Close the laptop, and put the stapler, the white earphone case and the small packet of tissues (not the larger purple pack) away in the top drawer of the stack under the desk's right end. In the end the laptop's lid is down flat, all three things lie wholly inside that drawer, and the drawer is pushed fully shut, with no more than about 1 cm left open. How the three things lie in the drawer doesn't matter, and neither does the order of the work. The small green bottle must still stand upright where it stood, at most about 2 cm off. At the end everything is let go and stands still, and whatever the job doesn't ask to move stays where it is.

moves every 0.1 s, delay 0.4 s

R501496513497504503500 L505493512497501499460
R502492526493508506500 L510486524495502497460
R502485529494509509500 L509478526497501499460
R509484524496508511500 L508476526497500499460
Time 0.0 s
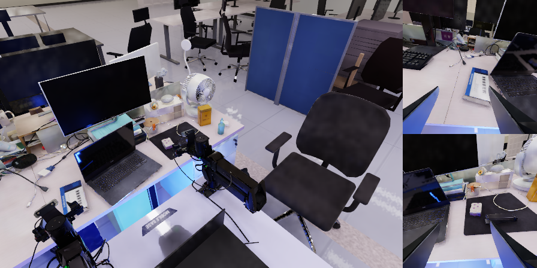C538 R471690477432517571573517566088 L358691377432517571570487570088

R517491521495508512500 L510478528496500498460
R518497517494507510500 L509479526497500498474
R520501515494506510500 L509480526496500498493
R524503514493507511500 L510480528495501497500
R523504513493507510500 L511483526495501497500
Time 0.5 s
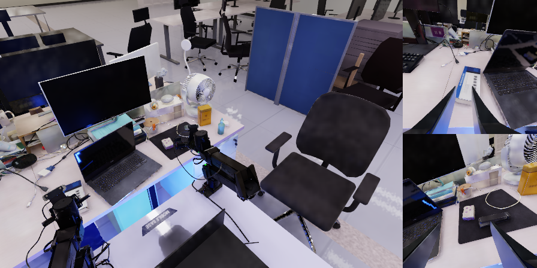C538 R475690488441521578580531552088 L364686388437528572574492567017

R523506511493506510500 L511485525494501497500
R526508512493505510500 L511484527494501497500
R524507510494504510500 L511485525494501497500
R523508508494503510500 L512485525494502497500
R525510507493503511500 L512484527493502497500
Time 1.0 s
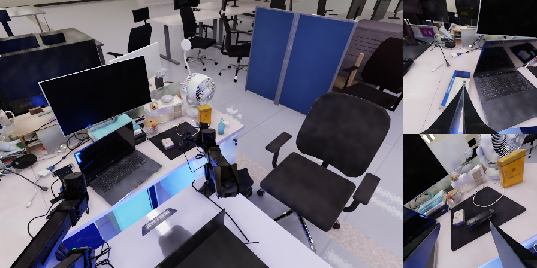C538 R487692495450523583580548535088 L369677402441537572576495565000

R524511506493503510500 L511485526494501497500
R524512504494501510500 L510487524494501497500
R526513504494500511500 L509487525493502497500
R524512503495500510500 L508487524493502497500
R524513502495499509500 L503490523493503497500
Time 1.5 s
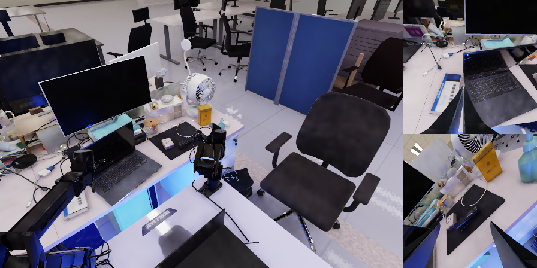C538 R501699500455528585573566517088 L375669416446547570578497562000

R525517502494499510500 L497492523493503497500
R523518501494499509500 L494493522493503497500
R518522501493498510500 L486496521492503497500
R516527501492498511500 L479498522492504497500
R512524499493499510500 L479499518493504497500
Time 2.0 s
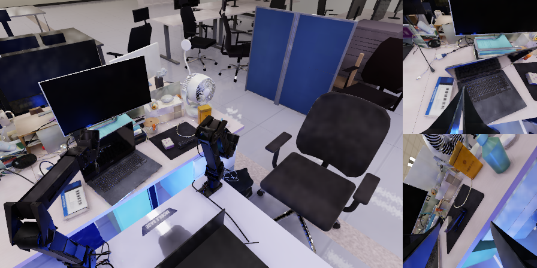C538 R514708501453532583560580503088 L378663429451556567580499560000

R506525500493499509500 L478499517493504497500
R503529501493498509500 L476499519493504497500
R502529501493498509500 L476501518493504497500
R500530502494499509500 L487502508495503498500
R497531502494499509500 L499501501497503500500
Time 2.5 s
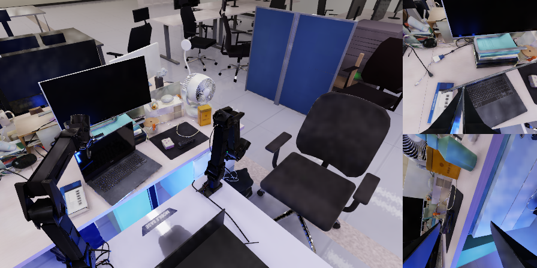C538 R524720503449536579547588490088 L369661441456565562582501558000

R496529502494499508500 L503498499
R497517501497499506500 L502497500
R497515500497499505500 L502498500
R497515501497499505500 L502498500
R496514500496500506500
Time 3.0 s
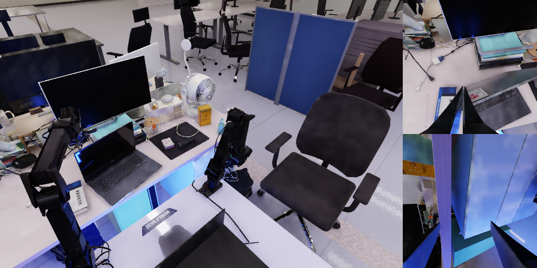C538 R525737504444539573535591479088 L361662446460571558583502555000

R497511500497500505500
R497509500497500504500
R497507499498499503500
R497507498498499503500
R497507498498500503500
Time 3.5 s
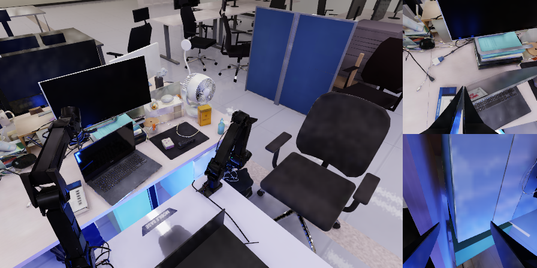C538 R525745505442539571529592473088 L361661446460571558584502554000

R496507498498500503500
R497506499498500503500
R498503499
R498501498
R497500497
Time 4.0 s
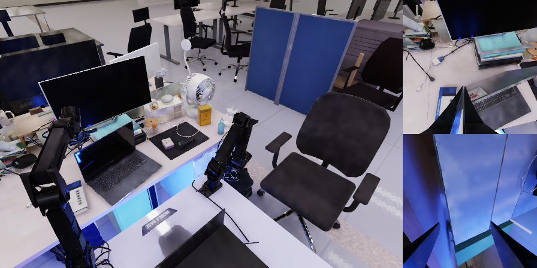C538 R525749506440540570527592470088 L361661446461571558584502554000

R497500497
R497500497
R497500497
R498499498
hold
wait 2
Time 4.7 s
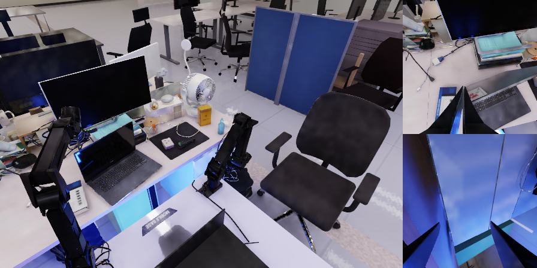C538 R525751506440540569525592469088 L361661446461571558584502554000

hold
hold
R490500511 L496514503
R480502522 L493529505
R477503528 L491534506
R489505521 L504524497
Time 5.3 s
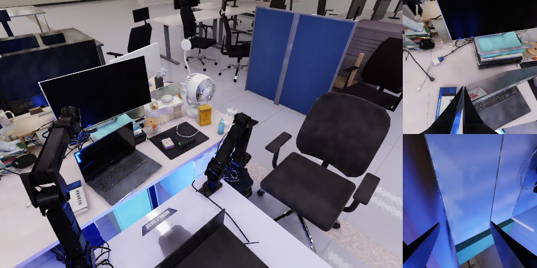C538 R524751505439540569524592468088 L361661446461571558584502554000

R498507512500503499500 L518517488
R501508506 L525518482
R501511503 L528521480496500497500
R503515502 L530523478494500496500
R503518501 L531524475493500496500
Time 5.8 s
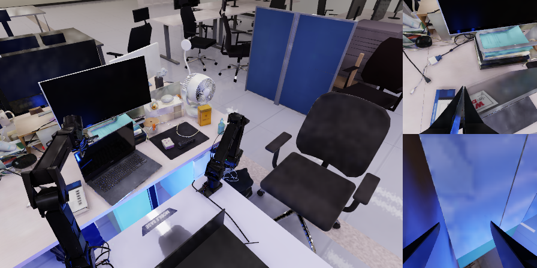C538 R516752513438538568524592470088 L361671446459569559584503554000

R503517500496503497500 L528525475494499497500
R505516499494505496500 L526525476495498497500
R506516498493506496500 L524524477495498498500
R505516499493506496500 L522525479496498498500
R505516499493505496500 L520527480496498498500
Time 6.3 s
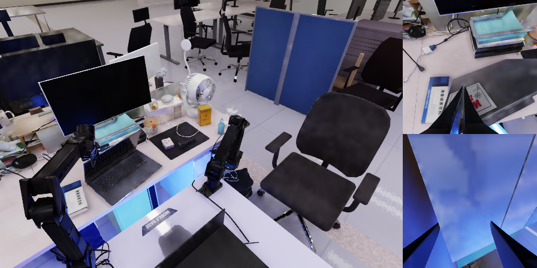C538 R516754514435533569523594476088 L375677437462572558585502553000

R505516499493505496500 L519527482497498498500
R505516498492506496500 L516528485497498498500
R505516498492506496500 L515530486498498499500
R506516498493506496500 L514531487498498499500
R506515499493506496500 L510533490498498499500
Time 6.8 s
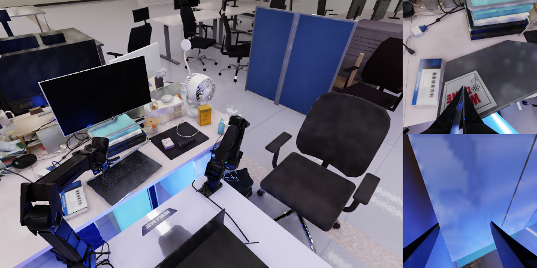C538 R516754514435532569522595477088 L387689427465578553585503552000

R505515499493506496500 L507534493498497499500
R506516499493506496500 L506533494499497499500
R506515499493506496500 L503521496
R506515499493506496500 L500517498500498500500
R506516499493506496500 L500518499
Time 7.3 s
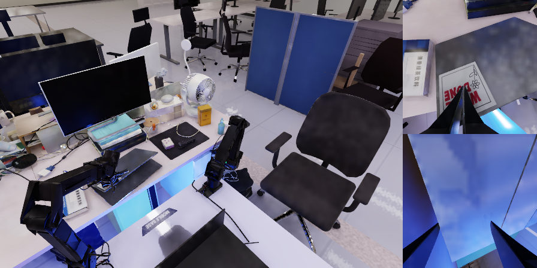C538 R516754514435532569522595477088 L395704421468581549585503552000

R506515499493506496500 L500519497
R506515499492506496500 L500515498
R506516499492506496500 L499512499
R506516499493506496500 L499511498
R506516499493506496500 L498510498499499500500
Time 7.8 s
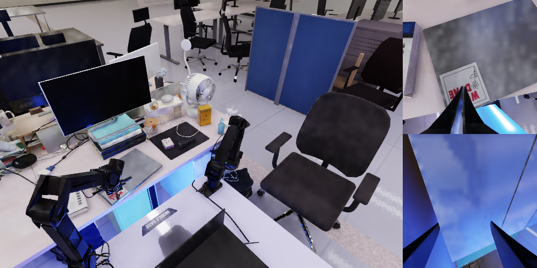C538 R516754514435532569522595477088 L397715419468582547585502553000

R506515499493506496500 L498509498
R506515499493506496500 L499510497
R506516499493506496500 L499511497
R506515499493506496500 L499510495
R506515499493506496500 L499510493497499500500
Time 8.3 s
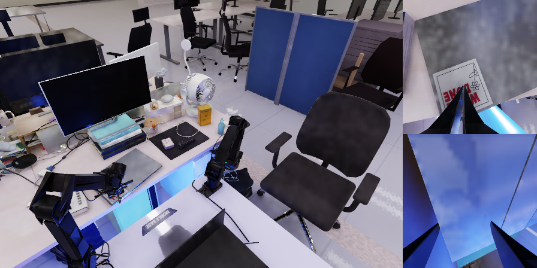C538 R516754514435532569522595477088 L397719419469582547585502553000

R506516499492505496500 L500510492496499500500
R506515499492505496500 L500510492496499500500
R506515499493506495500 L500510491496500499500
R506516499493506495500 L499510491496500499500
R506516499493506496500 L500510491495500499500
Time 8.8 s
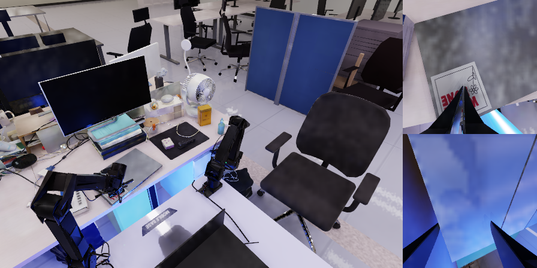C538 R516754514435532569522595477088 L397719421468581549584501554000

R506515499493506496500 L500509492495500499500
R506515499493506496500 L500510491495500499500
R506516499493506496500 L500509491496500499500
R506515499493506496500 L500509492496500499500
R506515499493506496500 L500510492496500499500
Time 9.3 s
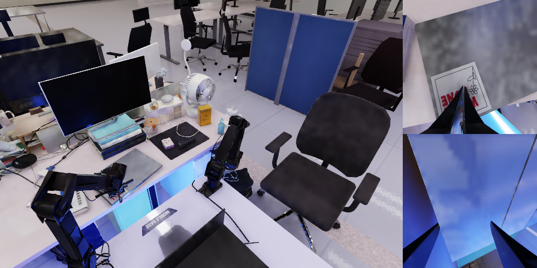C538 R516754514435532568522595477088 L397719421467580550584501554000

R506516499493506496500 L500510491496500499500
R508516497493506496500 L500495487498500501540
R510516494493506496500 L500480483500500502540
R509516493493505496500 L499473484502500503540
R512516490492505496500 L493470485505499504540
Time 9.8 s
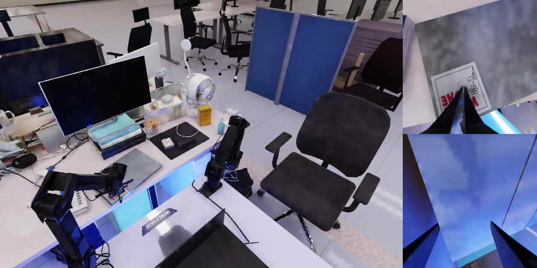C538 R516754514435532569522595477088 L397719421467580549584501554000

R514516487492505496500 L489472478505498505540
R514516487492506496500 L489475477505498505528
R515516487493506496500 L489475477505499505513
R514516487492505495500 L488475476505499506500
R514516488492505495500 L488477478504499506500
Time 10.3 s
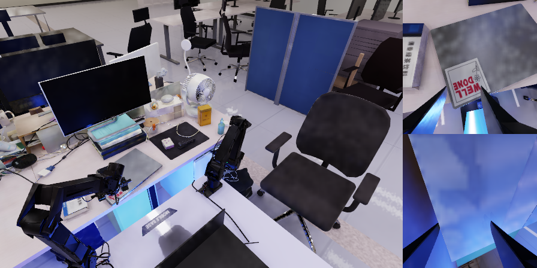C538 R518754513434532568522595477088 L397710414467579552585501553066

R511516491492504495500 L491486486502499504500
R510516492493504495500 L492489488502499504500
R510516492492504494500 L492488488502499504500
R510516492492504494500 L492487488503498504500
R509516493492504495500 L493490490502499503500
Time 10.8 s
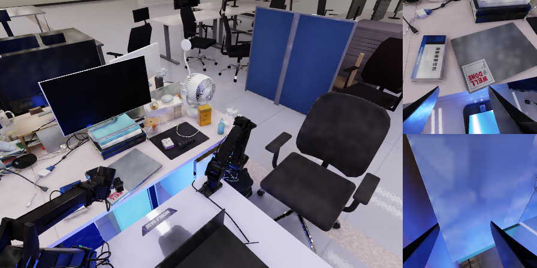C538 R521754508435531569521595477088 L393698404463572558585501553087

R508516494493504495500 L494492492501499503500
R508516494492504494500 L494493494501499503500
R508516494492504494500 L494493494501499503500
R508516494492504494500 L495492495502499503500
R508516494492504494500 L495493494502498503500
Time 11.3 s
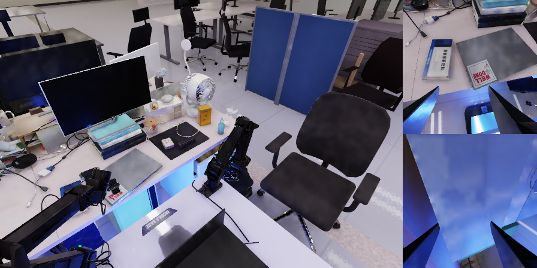C538 R523754506435531569521595477088 L392693399461569561585501553087

R508516495492503494500 L495494495502498503500
R507516496492503494500 L495496497
R506516496492503494500 L496498499
R506516496492504494500 L497498500
R506516496492504494500 L497498500
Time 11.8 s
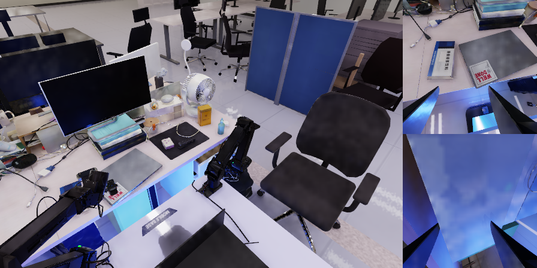C538 R524754505435531570520595477088 L391691396460568562585501553087

R506516497493504494500 L497498500
R506516497492503494500 L496498500
R506516497492503494500 L497499500
R506516496492503494500
R506516497492504494500
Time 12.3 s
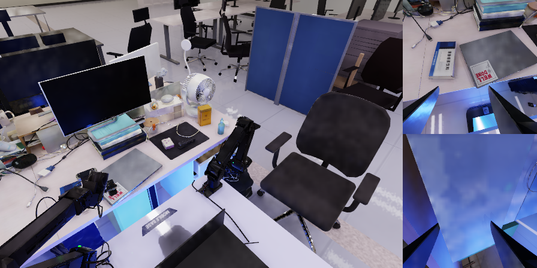C538 R524754505435531570520595477088 L390690396459567562585502553087

R506516497492504494500
R506516497492503494500
R506516497492503494500
R506516497493503494500
R506516497493503494500
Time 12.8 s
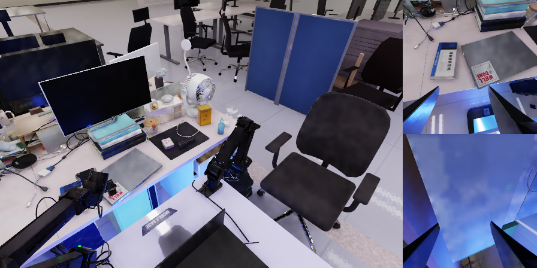C538 R524754505435531570520595477088 L390690396458566562584503554087

R506501497490503492500
R506487497488504490500
R496489508489502489500
R484492521492500492500
R488505518494500493500
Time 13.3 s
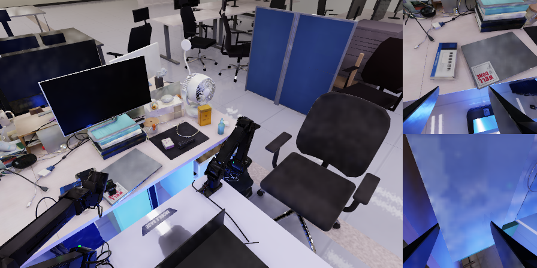C538 R524754505436533569521594475088 L390690396458566562584503554087

R500514510495501493500
R510513499494501492500
R511505492493500492500
R520502482493500492500
R527501473493501493500
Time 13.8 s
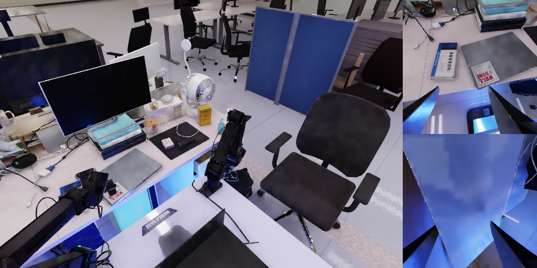C538 R521754507444556561535583456088 L390690396458566562584503554087

R525501474494501494500
R525500475494501493500
R526499474494500493500
R523499476495500494500
R524499475495500494500
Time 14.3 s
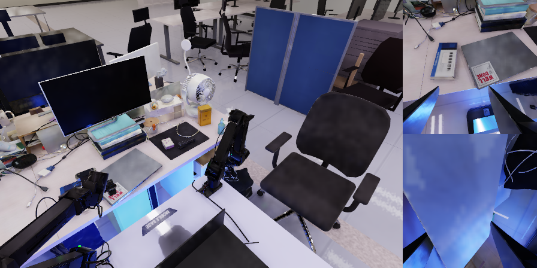C538 R528756501449566555542575449088 L390690396458566562584502554087

R526498474495499493500
R523498477495499494500
R524498476495499494500
R526498474495499494500
R525498477496500494500
